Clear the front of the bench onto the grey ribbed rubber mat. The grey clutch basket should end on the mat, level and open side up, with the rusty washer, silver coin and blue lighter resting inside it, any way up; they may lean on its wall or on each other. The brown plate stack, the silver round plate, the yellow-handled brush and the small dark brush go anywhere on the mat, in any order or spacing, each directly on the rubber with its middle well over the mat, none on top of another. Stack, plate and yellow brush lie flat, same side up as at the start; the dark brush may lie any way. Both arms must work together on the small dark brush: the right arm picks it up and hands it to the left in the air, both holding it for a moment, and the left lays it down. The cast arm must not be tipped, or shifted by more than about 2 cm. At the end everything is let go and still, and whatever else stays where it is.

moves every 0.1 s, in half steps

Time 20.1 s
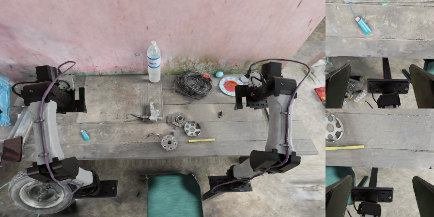C557 R599674365496590544600500509087 L407671357498587548600499506087

L522512489504510506500
L543526480511522514500
L570536465519536523500
L580528460531544531500
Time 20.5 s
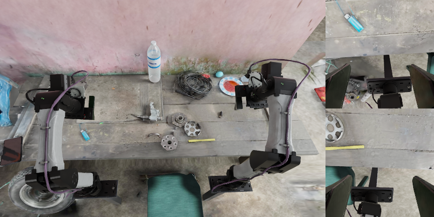C557 R599674365496590544600500509087 L417679352502588548600503491087

L580524462540548536489
L577528471542546538489
L573532477542544536486
L569532481542540536493
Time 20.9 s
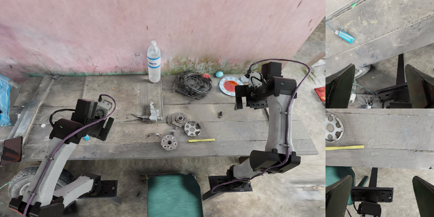C557 R599674365496590544600500509087 L434688341507581559589522459072

L567528483541536532488
L567524483543532530492
L567524483543528528488
L569526481543528526493
